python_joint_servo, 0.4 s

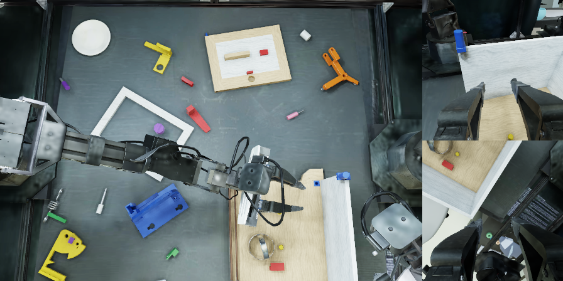R joints 49 -14 7 -5 98 105, -205 -276 275, 9 4 -100, 57 -82 2, 34. L joints -6 29 11 13 -31 -14, -88 -166 155, -22 -96 -17, -97 21 7, 32. Camera -122 3 857, 20 0 -98, 1 -100 0
right.servo_j([0.860, -0.244, 0.127, -0.084, 1.715, 1.826])
right.gripper.move(0.034)
left.servo_j([-0.102, 0.514, 0.187, 0.228, -0.548, -0.245])
left.gripper.move(0.032)

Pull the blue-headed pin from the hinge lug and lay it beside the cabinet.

right.servo_j([0.870, -0.251, 0.113, -0.098, 1.723, 1.833])
right.gripper.move(0.033)
left.servo_j([-0.080, 0.530, 0.165, -0.029, -0.692, 0.030])
left.gripper.move(0.030)
